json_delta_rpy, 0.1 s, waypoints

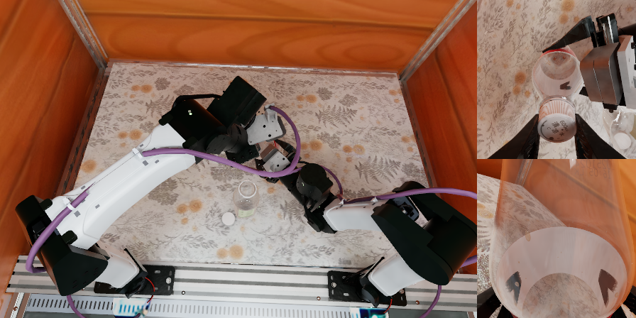R 344 -24 128, 80 59 -12, 56 -66 51, 68. L 298 23 231, 38 -36 -85, -89 -39 -23, 28. Camera -4 50 779, 43 0 -90, 3 -100 2

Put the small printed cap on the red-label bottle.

{"right": {"position": {"x": -4.3, "y": 5.3, "z": -1.0}, "rotation": {"roll": -0.5, "pitch": -0.2, "yaw": 2.2}, "grip": 0.63}, "left": {"position": {"x": -0.6, "y": 0.0, "z": -0.1}, "rotation": {"roll": -1.6, "pitch": 1.9, "yaw": 3.9}, "grip": 0.19}}
